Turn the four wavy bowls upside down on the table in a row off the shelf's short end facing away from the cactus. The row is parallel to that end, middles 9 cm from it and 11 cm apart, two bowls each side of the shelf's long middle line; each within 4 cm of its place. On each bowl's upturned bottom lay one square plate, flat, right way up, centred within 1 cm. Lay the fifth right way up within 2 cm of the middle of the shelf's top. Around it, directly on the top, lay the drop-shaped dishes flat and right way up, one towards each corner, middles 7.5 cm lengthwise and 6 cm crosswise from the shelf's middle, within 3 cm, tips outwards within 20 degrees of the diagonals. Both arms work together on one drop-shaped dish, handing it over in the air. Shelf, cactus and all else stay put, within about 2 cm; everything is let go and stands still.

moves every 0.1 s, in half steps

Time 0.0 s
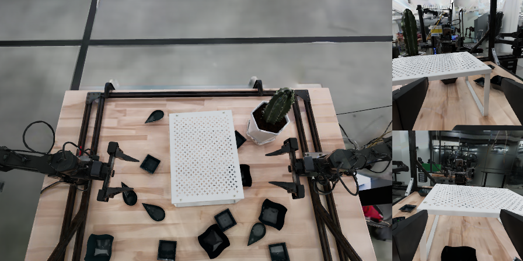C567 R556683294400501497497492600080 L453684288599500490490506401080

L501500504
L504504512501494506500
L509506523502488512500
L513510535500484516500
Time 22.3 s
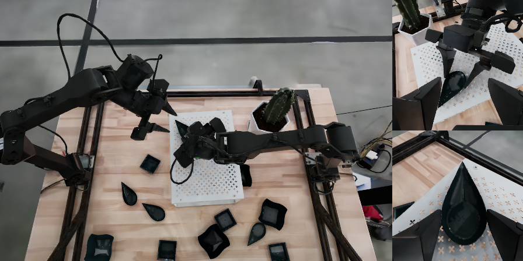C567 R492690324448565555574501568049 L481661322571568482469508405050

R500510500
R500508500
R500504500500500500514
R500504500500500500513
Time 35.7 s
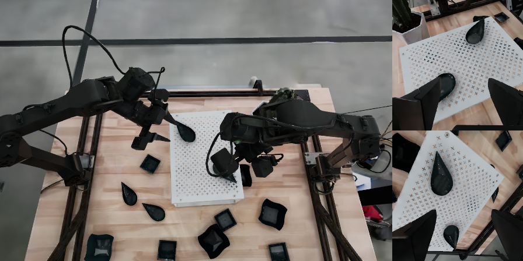C567 R522660295462592492425464444060 L482665313570569481468506405050

L492562396490500503500
L483572387490498503500
L472576387488498504500
L463576394488498502500
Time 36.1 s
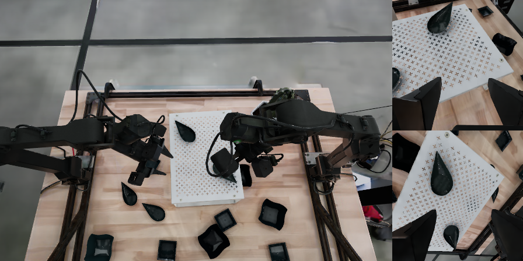C567 R522660295462592492425464444060 L477679291568569477469499405050

L459572407488500500500
L459562423488500500500
L466548444490498501500
L477530467
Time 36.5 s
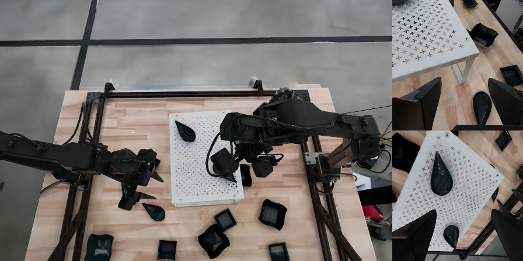C567 R522660295462592492425464444060 L470691277568568473469492405050

L490510489
hold
hold
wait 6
L501518492502504502500
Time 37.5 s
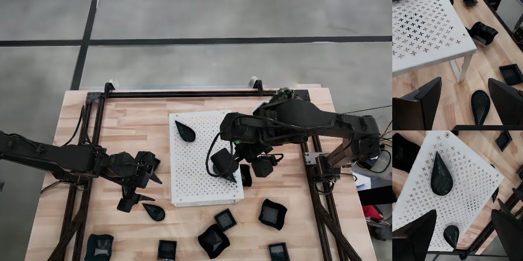C567 R522660295462592492425464444060 L469692276568568473470492405050

L498560470507514505500
L487608447512526511500
L471628439516534514500
L460620447516532512500
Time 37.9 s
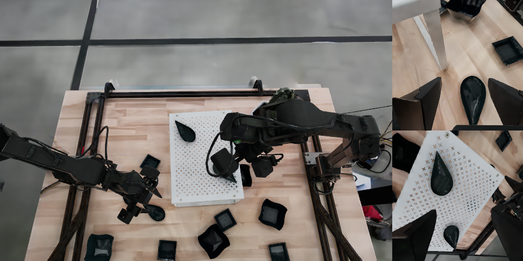C567 R522660295462592492425464444060 L465711266557575467453497412050

L467582466511522509500
L484534488505508503500
L498506498
hold
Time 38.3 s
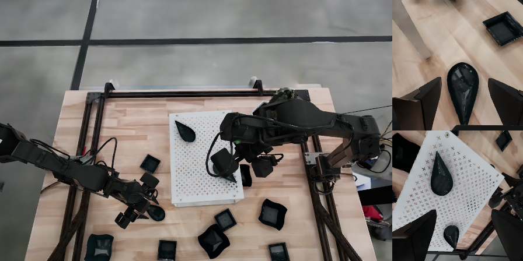C567 R522660295462592492425464444060 L462718264553577465447498415050

hold
hold
L507522495500500500519
L515542490502498498519
L515548490502498500511
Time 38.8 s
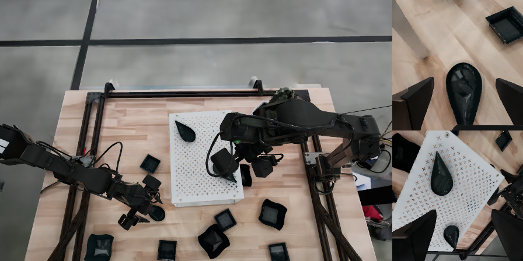C567 R522660295462592492425464444060 L463724262554577466448499415068

L513542492
L509534495
L507528495
L504516497500500500460
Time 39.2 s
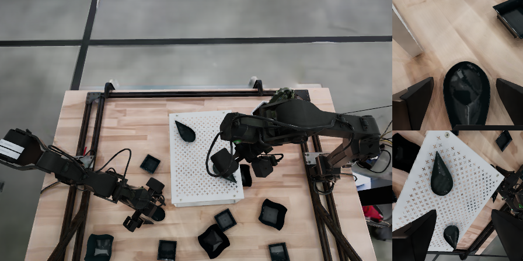C567 R522660295462592492425464444060 L465730261554577467448500415062

L502504500500500500460
L500500500500500500460
L498502500500500500460
L498502500500500500460
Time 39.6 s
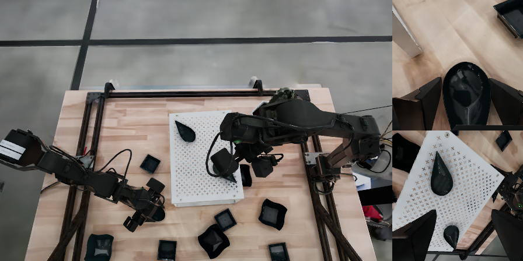C567 R522660295462592492425464444060 L466730261554577467448500415049

L498502500500500500460
L492482503
L487464508
L489454510501486504490
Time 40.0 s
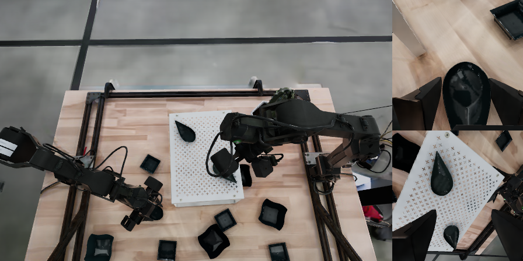C567 R522660295462592492425464444060 L464726262554578468449500414049

L493454509503472506490
L499450508503464506490
L501448508503464506490
L503444508503464506490
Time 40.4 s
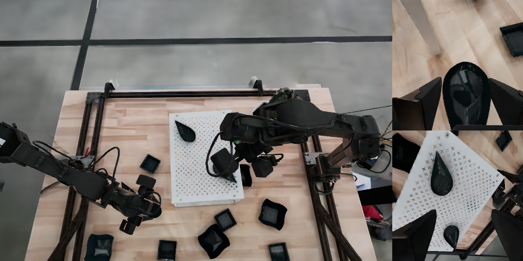C567 R522660295462592492425464444060 L464716264556581483470501405049

L505442507503464506490
L507440507503464506490
L507438507503466506490
L509438507505466507490
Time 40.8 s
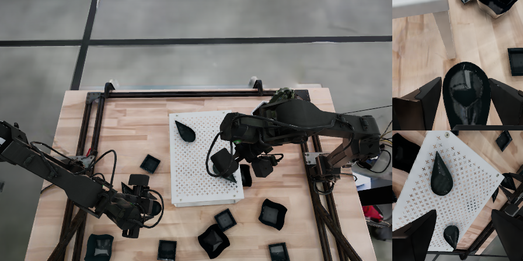C567 R522660295462592492425464444060 L465704265555584499494503400049

L509436507505466507490
L511434507503464506490
L511434507503464506490
L513434506503464508490
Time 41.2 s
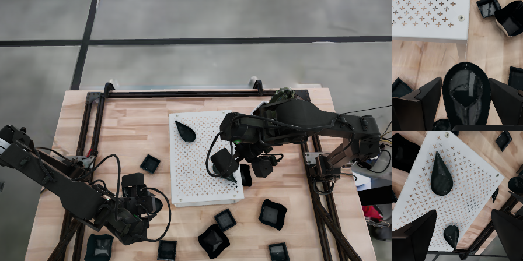C567 R522660295462592492425464444060 L467693266550586513515506401049

L513432506503466508490
L508460503503480504490
L502486500500494500490
hold
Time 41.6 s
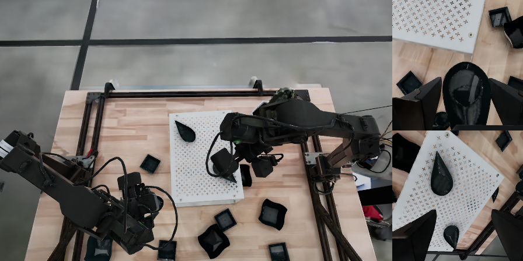C567 R522660295462592492425464444060 L469685267544587522530509405049

hold
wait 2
L518498514499488496490
L563492546500460488490
L607488590501428478490
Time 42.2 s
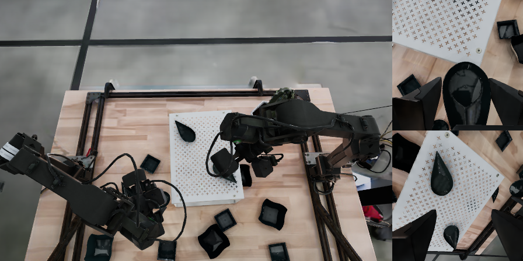C567 R522660295462592492425464444060 L477684273544584531546508412049

L624488624502412471490
L609494630504418471490
L570498595503444479490
L528500543501476492490
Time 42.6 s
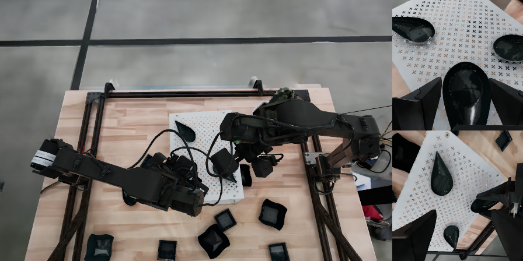C567 R522660295462592492425464444060 L495683294537576553582499443049

L507500509
hold
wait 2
L500514498
L502528498
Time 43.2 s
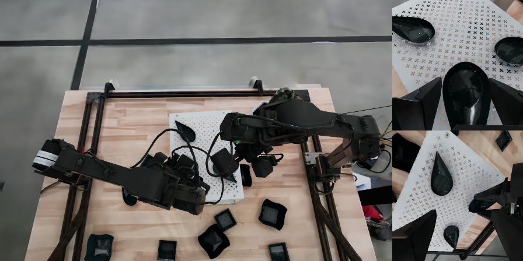C567 R522660295462592492425464444060 L496685295537576553583499444049

L502534500
L502528498
L500522498
L500514500
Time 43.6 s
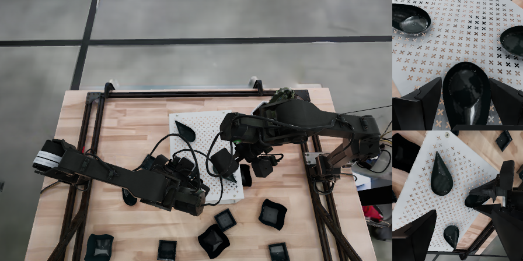C567 R522660295462592492425464444060 L496690294537577553583499444049

L500510502
L500508502
L500504500500500500514
L500502500500500500513
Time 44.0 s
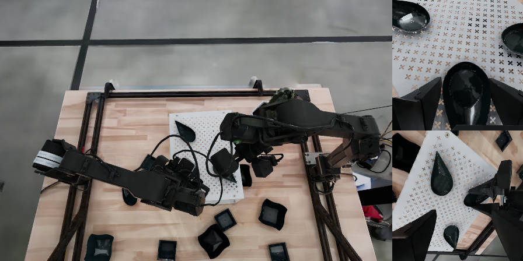C567 R522660295462592492425464444060 L496691295537576553583499444055

L500500500500500500511
hold
hold
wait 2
L495480495
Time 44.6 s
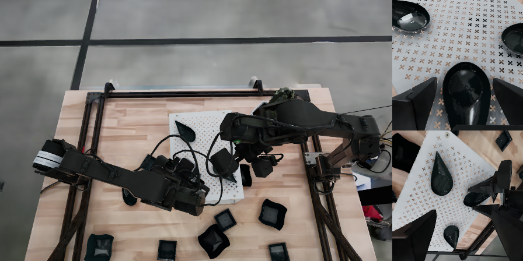C567 R522660295462592492425464444060 L496691294537576553583499444061

L490460487
L480442489501512496520
L471436494503524494520
L462432501505530491512
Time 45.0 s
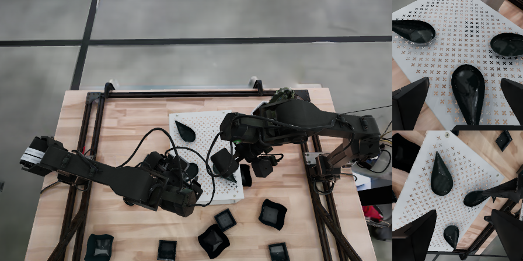C567 R522660295462592492425464444060 L492680293545575549576497435079

L454430502505530491500
L448428507505528489500
L447428509505528491500
L467458507503516495500
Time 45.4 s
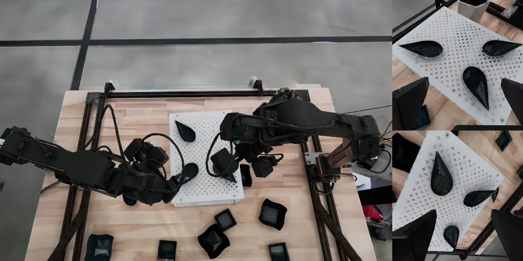C567 R522660295462592492425464444060 L483666294558570541562494422079

L488486502500506498500
hold
hold
hold
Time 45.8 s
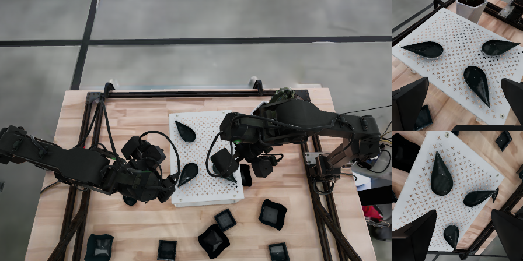C567 R522660295462592492425464444060 L482665294559571540561494421079

hold
R498500500
R497502496498502498500
R495508491498508498500
R492514485497512496500
R489518479495514495500
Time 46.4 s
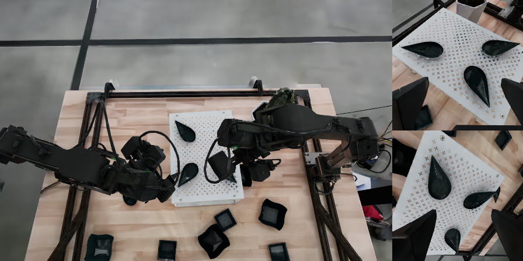C567 R521662292463593493422465449060 L482665294559571540561494421079

R487522476495518493500
R486526472495522493500
R485530466495524493500
R485534462495526491500
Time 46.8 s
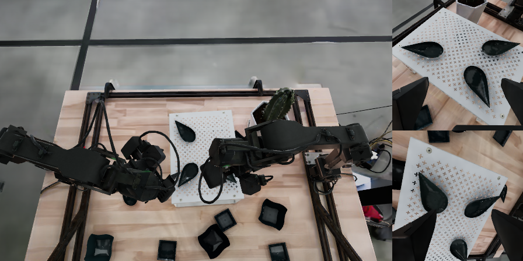C567 R518668286467594495413468463060 L482665294559571540561494421079

R484538458497528490500
R486538454497532492500
R487538451497534494500
R489542447497534494500
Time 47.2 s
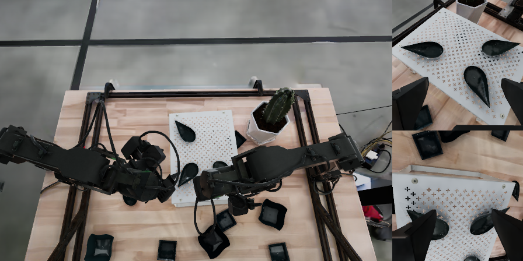C567 R516676276472596501405473483060 L482665294559571540561494421079

R490546445497534494500
R494546440497536496500
R496548440500538498500
R499548437500536498500
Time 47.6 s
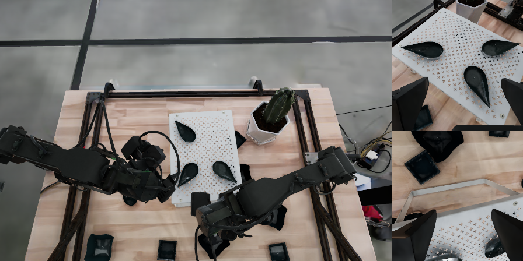C567 R515685264475597509403475507060 L482665294559571540561494421079

R501548437500536500500
R503546437500536502500
R508548438501536504500
R512548440501534506500
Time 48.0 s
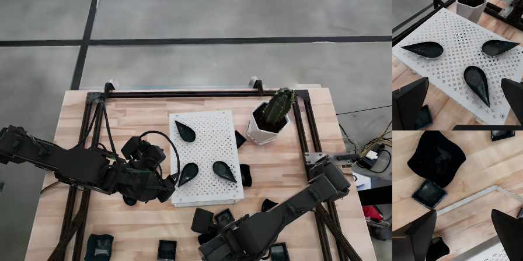C567 R516695252477596517409473530060 L482665294559571540561494421079

R514546442501534508500
R515544445501532508500
R517542447501530508500
R515538449499528510500
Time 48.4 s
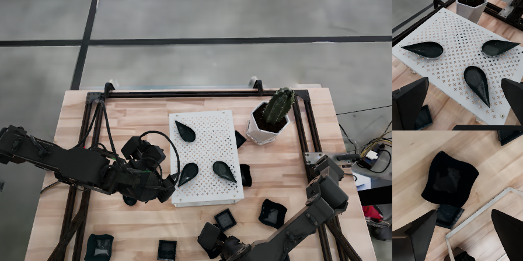C567 R520704241475594524419466548060 L482665294559571540561494421079

R516536455499524510500
R516534457499522510500
R517532463501520508500
R516528468501518508500
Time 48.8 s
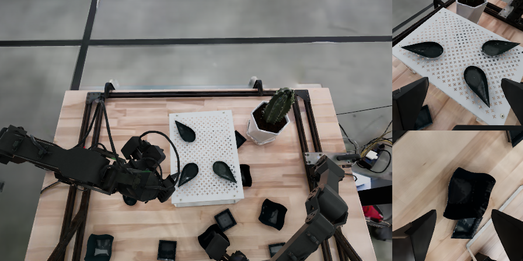C567 R523711233472592529429460558060 L482665294559571540561494421079

R515520474499516508500
R511516480499512506500
R508512487499508504500
R505508491
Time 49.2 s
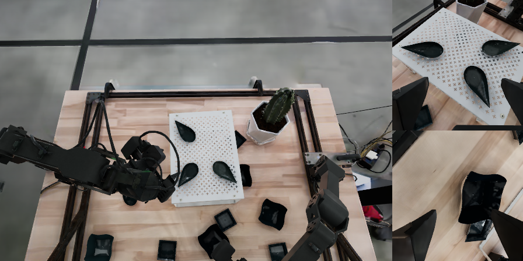C567 R526714229471590531435457563060 L482665294559571540561494421079

hold
hold
hold
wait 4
R495510505500502500471
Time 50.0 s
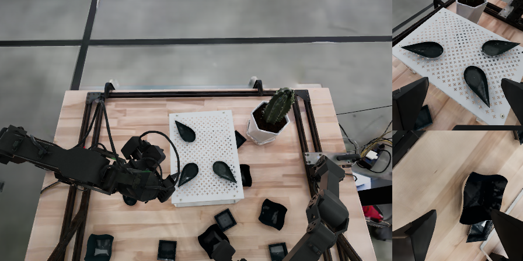C567 R526714229470590531436457564055 L482665294559571540561494421079

R491520509500502502471
R491526509500500500482
R493526509
R491524509
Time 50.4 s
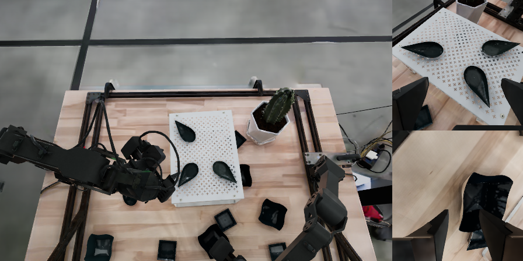C567 R524719231470590531436457564032 L482665294559571540561494421079

R493524507
R491522507
R491526507
R491526507
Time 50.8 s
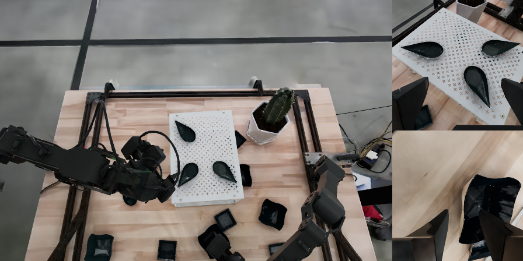C567 R522724233470590531436457564032 L482665294559571540561494421079

R497516505500500500467
R500504502500500500467
R500500500500500500480
hold
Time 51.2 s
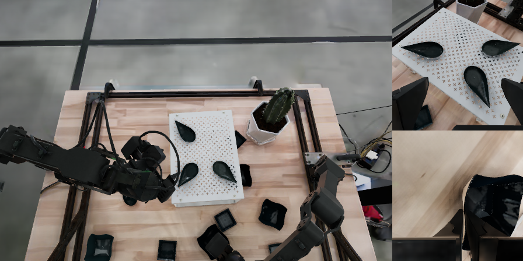C567 R522725233470590531436457564001 L482665294559571540561494421079

hold
hold
R507480493
R513462488
R514456488489502510500
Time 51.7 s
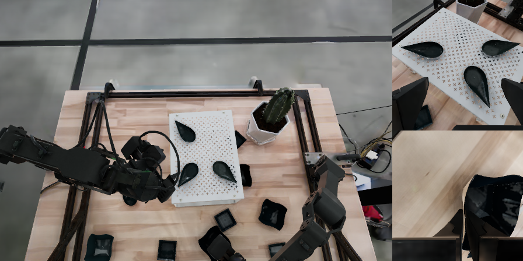C567 R524721232470590530437457564001 L482665294559571540561494421079

R513458490477504521500
R512460498471504526500
R510458503469504524500
R512454511469504524500
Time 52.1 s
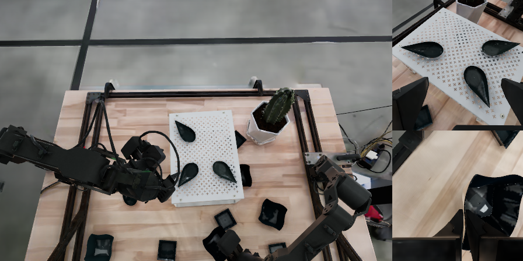C567 R526712232455588514446461574001 L482665294559571540561494421079

R510452515471504524500
R511452519471504524500
R511450521471504524500
R511450525471504524500
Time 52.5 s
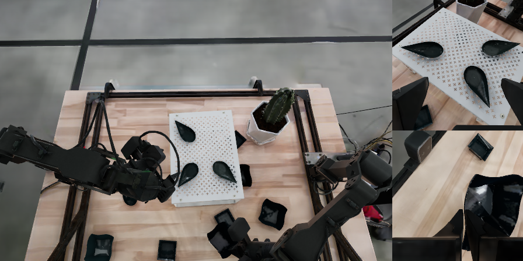C567 R527704235442582500453467582001 L482665294559571540561494421079

R510448527471506526500
R510448531471504526500
R511446533469504524500
R511444535471504524500
